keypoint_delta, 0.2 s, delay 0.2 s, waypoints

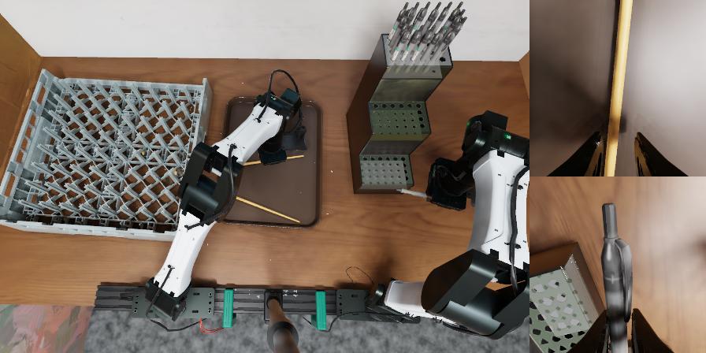R 375 727 212, -2 100 -3, -29 -3 -96, 12. L 5 880 367, -5 100 -7, 23 -5 -97, 19. Camera 906, -1 94 34, 100 1 0

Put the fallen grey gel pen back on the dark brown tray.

R382489490493500495512502517 L400397447556500539530494539
